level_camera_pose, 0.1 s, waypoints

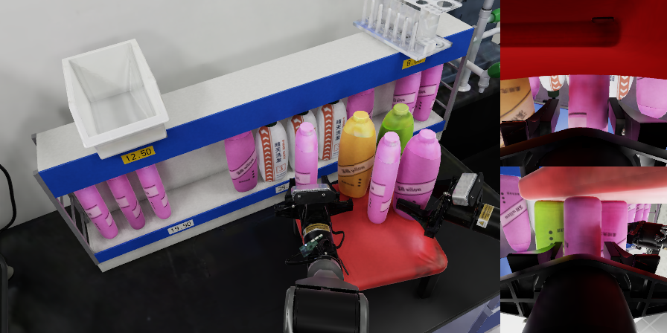R 271 690 564, -80 7 59, -59 1 -81, 57. L 62 686 609, -3 4 100, -100 0 -3, 58. Camera 905, -7 71 70, 100 10 0
R568672391420507559441501419057 L515672402497504600400500497058

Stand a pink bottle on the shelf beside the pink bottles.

R568670391420503560440500420034 L513670402496503600400500496034
